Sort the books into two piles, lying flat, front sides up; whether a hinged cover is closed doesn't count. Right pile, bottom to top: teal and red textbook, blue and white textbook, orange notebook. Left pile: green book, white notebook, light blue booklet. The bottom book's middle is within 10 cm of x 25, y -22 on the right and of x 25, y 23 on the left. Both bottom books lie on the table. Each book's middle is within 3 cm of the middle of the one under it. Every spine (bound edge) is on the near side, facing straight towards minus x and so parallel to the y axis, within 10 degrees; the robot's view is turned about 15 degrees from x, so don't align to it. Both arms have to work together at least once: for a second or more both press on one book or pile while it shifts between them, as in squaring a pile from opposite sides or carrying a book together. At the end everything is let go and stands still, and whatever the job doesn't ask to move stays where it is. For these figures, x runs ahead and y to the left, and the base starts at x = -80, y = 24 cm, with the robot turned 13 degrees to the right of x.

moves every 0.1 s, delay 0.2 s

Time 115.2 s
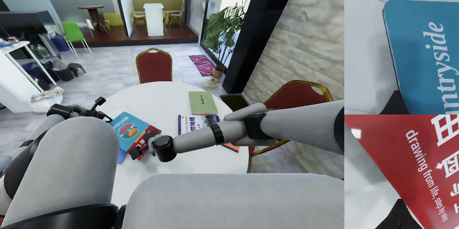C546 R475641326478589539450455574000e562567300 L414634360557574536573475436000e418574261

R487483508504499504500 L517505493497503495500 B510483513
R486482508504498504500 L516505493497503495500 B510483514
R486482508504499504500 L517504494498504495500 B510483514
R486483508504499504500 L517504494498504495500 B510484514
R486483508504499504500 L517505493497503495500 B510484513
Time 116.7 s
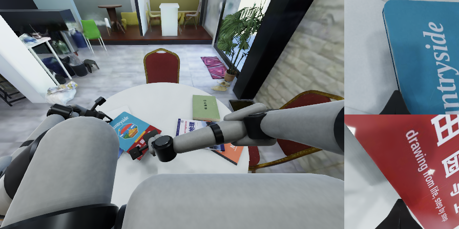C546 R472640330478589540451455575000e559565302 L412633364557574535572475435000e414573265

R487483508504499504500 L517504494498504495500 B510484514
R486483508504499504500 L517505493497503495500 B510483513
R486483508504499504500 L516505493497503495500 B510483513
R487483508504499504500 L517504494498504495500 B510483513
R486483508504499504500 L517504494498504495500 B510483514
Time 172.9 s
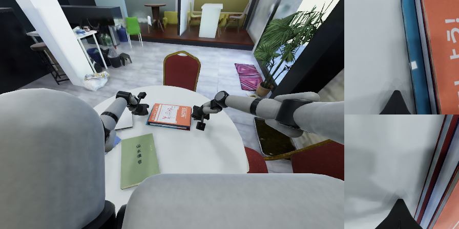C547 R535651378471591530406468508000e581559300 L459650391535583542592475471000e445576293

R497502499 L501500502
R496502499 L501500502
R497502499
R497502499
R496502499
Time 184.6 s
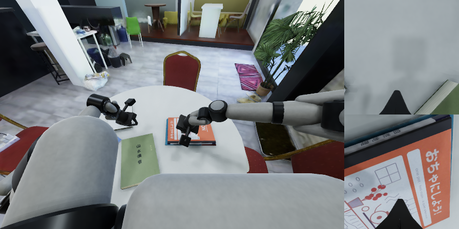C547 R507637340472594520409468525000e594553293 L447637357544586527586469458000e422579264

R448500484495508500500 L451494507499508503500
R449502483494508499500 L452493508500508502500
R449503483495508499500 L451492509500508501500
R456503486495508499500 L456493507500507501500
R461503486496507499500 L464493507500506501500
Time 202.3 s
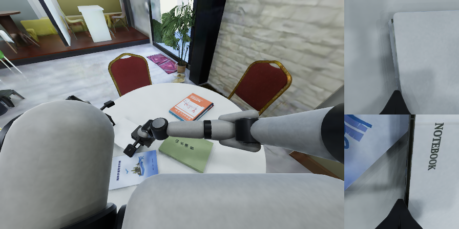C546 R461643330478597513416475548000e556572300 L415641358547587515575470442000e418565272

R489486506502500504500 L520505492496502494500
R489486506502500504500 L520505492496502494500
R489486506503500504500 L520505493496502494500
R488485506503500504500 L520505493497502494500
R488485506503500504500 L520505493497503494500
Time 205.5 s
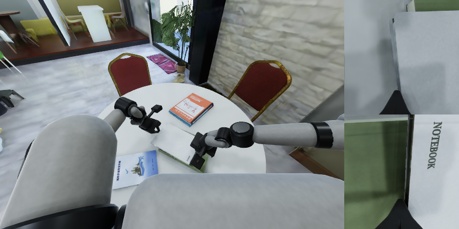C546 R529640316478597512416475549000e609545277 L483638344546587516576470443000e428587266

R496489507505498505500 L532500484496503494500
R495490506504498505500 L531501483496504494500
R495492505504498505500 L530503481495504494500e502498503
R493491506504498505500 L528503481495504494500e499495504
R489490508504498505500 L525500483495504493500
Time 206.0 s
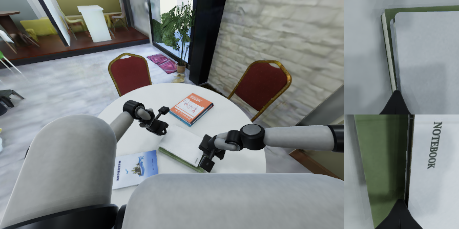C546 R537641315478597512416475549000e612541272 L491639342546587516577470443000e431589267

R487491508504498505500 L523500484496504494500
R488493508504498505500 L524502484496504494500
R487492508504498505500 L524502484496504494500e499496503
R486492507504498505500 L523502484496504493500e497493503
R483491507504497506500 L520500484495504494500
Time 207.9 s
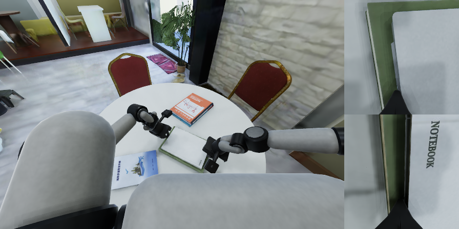C546 R541644314478597513416474548000e613541271 L494643341547587514576468443000e429585269

R499490498501498501500 L490491500501504501500e486479504
R493486500502497501500 L489488494502507502500
R487486500503495501500 L485489490504511502500
R485490498502495500500 L484491487506514502500
R483494497502494500500 L477495485506516504500
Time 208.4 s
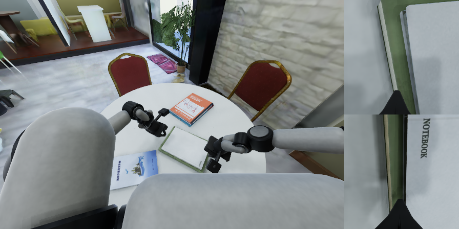C546 R541640313477596514416473546000e614538269 L489640341547587514573470438000e424578270

R479495498503493500500 L475497484506517504500
R478496498503493500500 L476497483506518503500
R478497498502493500500 L476498482506518503500
R479498499502493500500 L476499482506517504500
R479498499503493499500 L476500482506517504500
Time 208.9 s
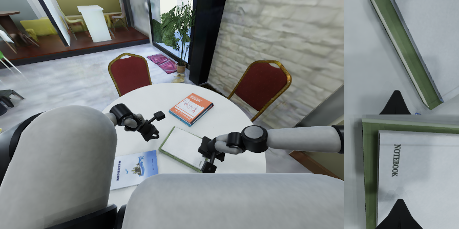C546 R533638312476596515411472536000e612540272 L480638335547587511552482417000e414562264

R479498497503493499500 L477501481506518503500
R480498498503494500500 L477502479505518503500
R480498499503494500500 L477502478505517504500
R480499499502494500500 L477501479505517504500
R479499498502493500500 L478502479505517503500
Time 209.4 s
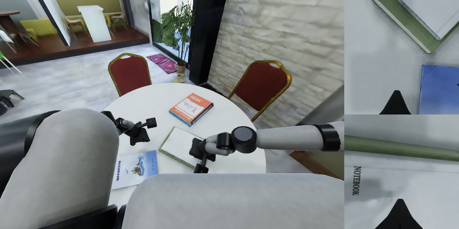C546 R522638311474595517407471523000e609544278 L467637328545589510521500402000e409546257

R480499498502493499500 L477502479505517504500
R480500497502494499500 L476503479505517504500
R479500496502493500500 L476503481505517504500
R480500497503493500500 L474503481505516504500
R480500497503493500500 L475502483506516504500
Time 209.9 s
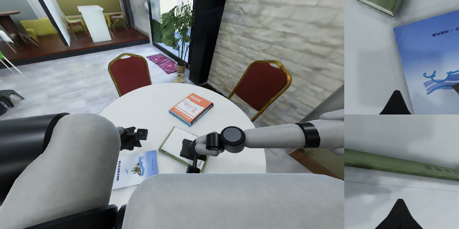C546 R512637310473595518405470512000e604548283 L458637320543590506488512401000e408535254

R480500495502493500500 L475502483506516504500
R480501495502493499500 L475502483506516503500
R480502495501493499500 L475502483506516503500
R479501495501493500500 L475501484506516504500
R479500495502493500500 L476500485506516504500
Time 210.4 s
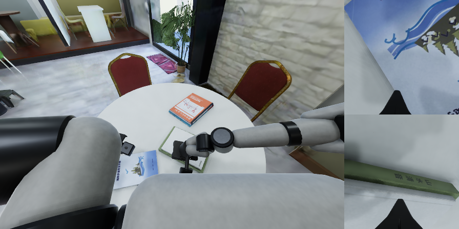C546 R503638310472594519404471500000e599552288 L447638312540591505458523412000e409529253

R479500496502493500500 L476500486507516504500
R479501496502493500500 L476501485507516503500
R480502496502493500500 L477501485506517503500
R479501495502493500500 L476501485506517504500
R479501495502493499500 L477501486507516503500
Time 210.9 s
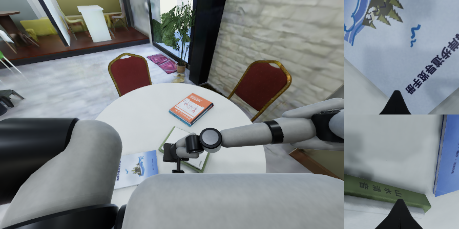C546 R494638309470593520405471488000e592556292 L436638305537593505433530433000e409525252

R481501495502494499500 L479501486506514503500e501496497
R483501496502494500500 L481501486505513503500e501497496
R488501496501495500500 L488499493504510501500
R491501496500497500500 L491497500504507501500
R494501497 L495499498502503501500
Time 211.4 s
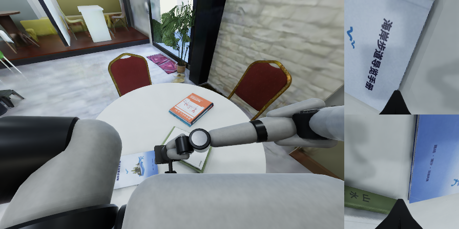C546 R486639308469593520406473478000e586558295 L427640298534594506417533455000e410523252

R497501497 L498499499
R499500498
hold
hold
R499500498
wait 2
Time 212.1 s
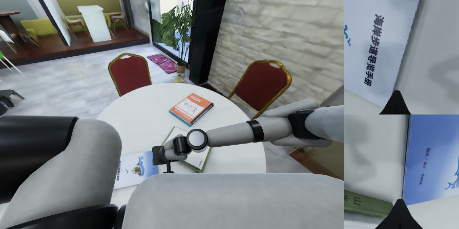C546 R485639307468593520406473477000e585559296 L426639297534594506415533458000e410523252

hold
hold
R500508499 L501509499
R500514498500499500500 L501516498
R499516496 L503519497
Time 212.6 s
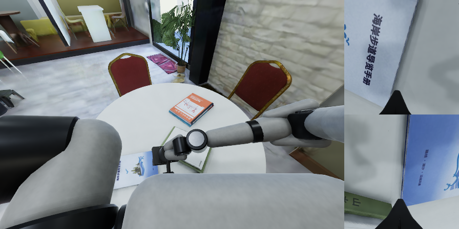C546 R485639307468593520407473477000e585559296 L425639298533594506415533458000e410523252

R497510496 L501514497
R496508497 L501511500
R496507498 L500509501
R496507499 L501508502
R496505499 L500507502
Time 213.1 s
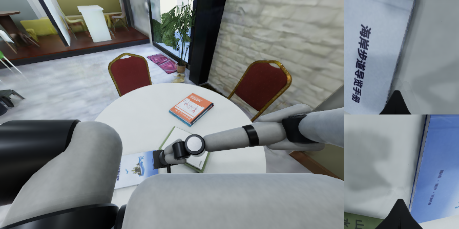C546 R485646307470593520406475476000e583563295 L427646296535594506416534458000e409528252

R497503499 L499506503
R498502499 L499505502
R498502499 L498504501
R498502499 L498504501
R498502499 L498504502
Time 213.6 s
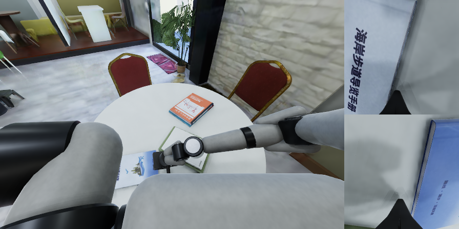C546 R485649306470593520406475476000e582565295 L427649296535593506416534458000e408531252

R498502500 L499503502
R498501500 L499502502
R498501500 L498501502
R498501499 L498501502
R498501500 L498501502
R498501499 L498501502
R498501499 L498501502
R498501500 L498501502
R498501499 L498501502
R498498499 L498498502
R498495499 L498495502
R495496499 L501496502
R495498500 L503499501
R493498499 L505500503
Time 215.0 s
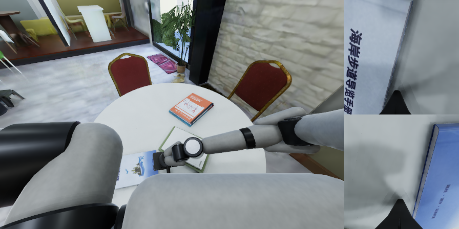C546 R485650306470593520406475476000e582565295 L426650296534594506416533458000e408531252

R492498498 L507501503
R493499498 L508500503500499499500
R493500498500500501500 L511500503
R492499498 L512500503500500498500
R490498497499499502500 L514500503
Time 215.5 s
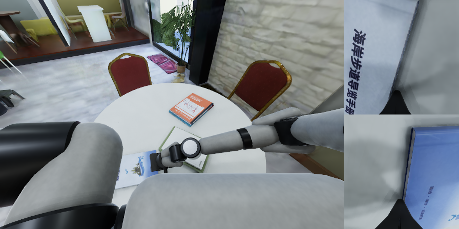C546 R481649305469593519407474475000e580566296 L428650296533594506416533457000e408531252

R487494494499499504500 L519499503501500496500
R485491492499498505500 L524499504501500494500
R483486491499498506500 L526495505501500493500
R482483492499498506500 L529490505501501492500
R483474492499498505500 L528481504501501492500
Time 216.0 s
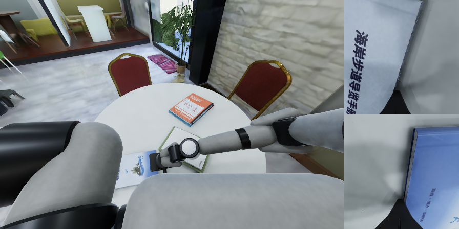C546 R481650305470593520407475475000e580566296 L428650297532595506415531457000e409530252

R484465492499498506500 L526473504501500492500
R483456493499498507500 L524464505501500492500
R484452493499498506500 L525460504501501492500
R484465493499498506500 L525472503501501492500
R484480493499498506500 L525487502501501492500
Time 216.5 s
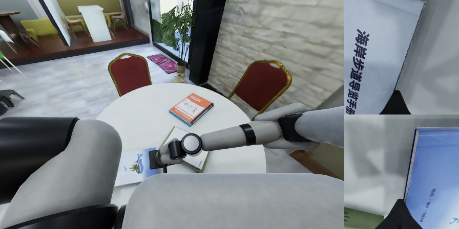C546 R482639305471593520406476475000e582562297 L428639297531595507415531457000e410523252

R485488491498498505500 L527495501500501491500
R485488491498498505500 L527496501500501491500
R485488492498498505500 L527496501500501491500
R485488492498498506500 L527496501500501492500
R485488493499498506500 L527496501500501492500
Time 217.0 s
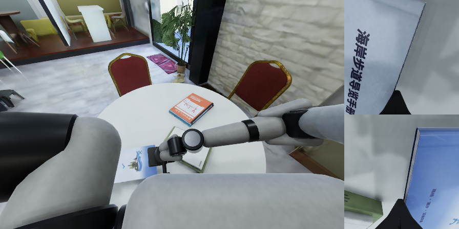C546 R481637305470593520406476475000e583560297 L428636298531595507415531457000e411519251

R484488493499498506500 L526495501500501492500
R484487492499498506500 L526496501500501492500
R484488492499498506500 L526496501500501492500
R491487493499499506500 L532495505500503492500
R497486494499502506500 L538494509500505492500
R508486497499505506500 L548493515500509492500
R513485499499507506500 L554491519500511492500
R517486501500508506500 L558491521500512491500
R517486502501508506500 L558491520500512491500
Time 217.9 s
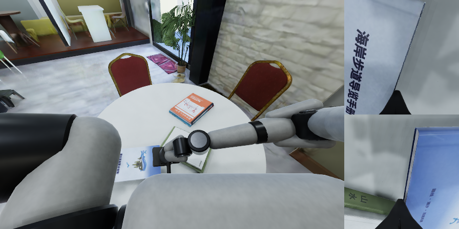C546 R488636305472594521405476482000e587558294 L434637301531595504412530463000e410522252

R513486502501507506500 L555492516500510491500
R512486503501507506500 L555492515499511491500
R513486504502508506500 L555492517499512492500
R511485505502507506500 L553493516499511492500
R510486505502507506500 L553493515499510492500
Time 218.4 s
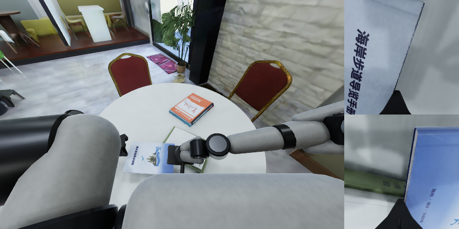C546 R503636307477594525403476499000e598553288 L449635312532595498407531478000e408536255

R511486506502507507500 L553493516499511492500
R510486507503507507500 L552492515500511491500
R510486508503507506500 L552491514500511491500
R510487508503507506500 L552493512499512493500
R509487509503507506500e506484492 L552493512499512493500
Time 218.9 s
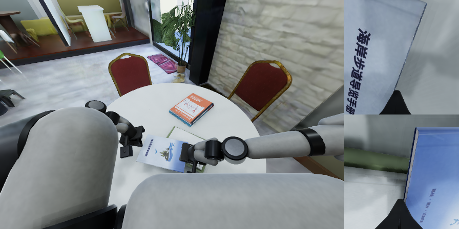C546 R516636308481594529404476514000e605548281 L464635323532595494405531492000e411554263

R509488509503507505500e505484493 L553493513499512492500
R509488511504507505500 L553494513498512493500
R509488512504507506500 L552494512499512493500
R507489510504506506500 L550494510499512493500
R503490510503505506500 L546496507499511493500
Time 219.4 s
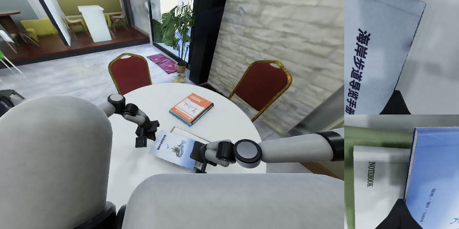C546 R530636311486594533408476530000e610542275 L481636333531594488405532508000e422565277

R499491509503504506500 L541497504499510494500
R495490509504502506500e498493502 L535496500498508494500
R493491510504502505500e497494504 L531497498498507494500
R491490511504501505500 L529498497498506494500
R490489513505500505500 L526498497499505495500e513500510
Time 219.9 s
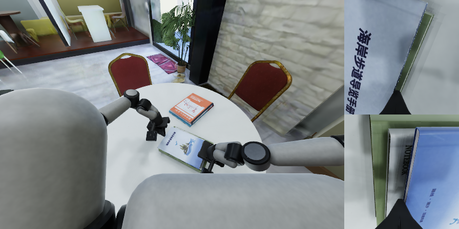C546 R537638311489594533411476538000e612540272 L490638338530594485407533517000e431569285

R489489512505500505500 L526496497499505495500e511498509
R489489512505500505500 L526494496498505494500
R489491511504500505500 L525496495498504493500
R488492510504500505500 L524498493498504493500
R488491511505499505500 L523498493498504493500
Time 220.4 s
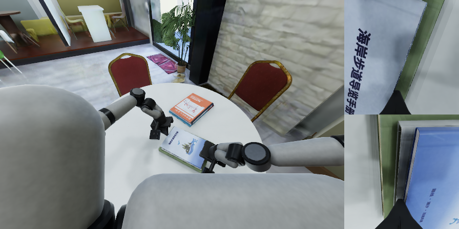C546 R539639312490594534412476541000e611539272 L493639341528595484407531520000e436568289

R486491511505499506500e496497506 L521498492497504494500e507498505
R485491510505498506500e495497507 L520498491497503494500e505496505
R484488511504498505500 L519495493498502494500
R484486513505498505500 L519494494498502494500
R483486512505498505500 L518494493498502494500
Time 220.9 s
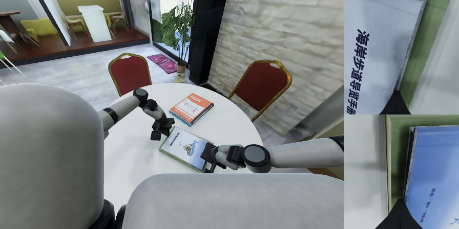C546 R540642311490594534413476543000e611539272 L494641340529594483408532522000e437568290

R483486512505498505500 L518494493498502494500
R484486512505498505500 L519494493498502494500
R484486512505498505500 L519494493498502494500
R484486512505498505500 L518494493498502494500
R484486512505498505500 L518494493498502494500
R491490508504499503500 L512495497499502496500
R498495505502500501500 L504496500500501498500
R503496502 L499496504500500499500
R507497499501500501500 L493497506500500500500
R508495500 L493495506e500489504
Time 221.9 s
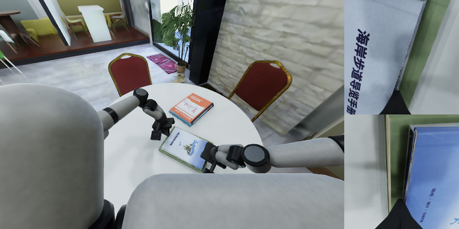C546 R540642311490594534413476543000e611539272 L494641341529594483408532522000e437568291

R509494499 L493496505e499487504
R504490500501501501500 L496490504499497502500
R502487502501502502500 L496487503497494503500
R502488503501504504500 L495488503496491505500
R503490503501505505500 L495489505495488506500
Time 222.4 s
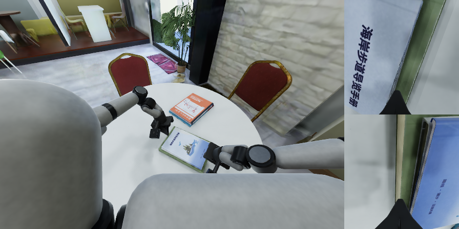C546 R543640311490593534413475543000e612537270 L494639341530593481408534520000e437563292

R504492501501506505500 L495492503493486507500
R502492502501506505500e500491496 L495492504493485508500
R503494502500507505500e500492497 L495493504493486508500
R503494503501506505500 L495494504493486507500
R503494504501506505500 L496496503492485507500
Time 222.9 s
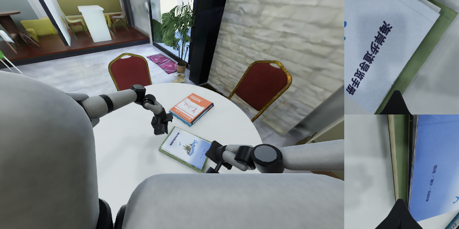C546 R543637309485593534419469550000e613534267 L492635341525593475403524492000e438553295

R505495503501507505500 L497497502492486507500
R503496501501507506500 L497497502492486507500
R503497500500506506500 L499496502492486507500
R504497502500506506500 L499496501491486507500
R503497502501507505500 L499497501492486507500
